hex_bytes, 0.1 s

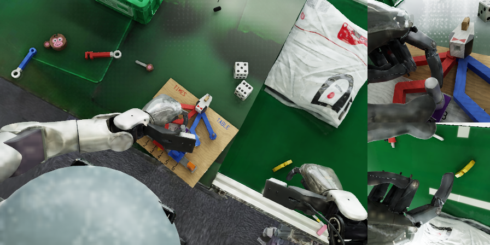R 276 1014 107, -28 95 -15, 6 17 98, 43, tips 94 93 104, 39 151 136, 15 103 70, -4 109 76, -20 104 68. L -5 1099 294, 39 91 -17, -56 8 -82, 12, tips 90 -113 94, 40 -134 130, 15 -102 70, -3 -112 70, -17 -107 70. Camera 1157, 0 96 27, 100 0 0

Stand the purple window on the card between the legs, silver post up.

8008008008008008008C68008008008008008008008008008008008008008008007F3800810800800800FFF800800800800800800800800800800800800800800800
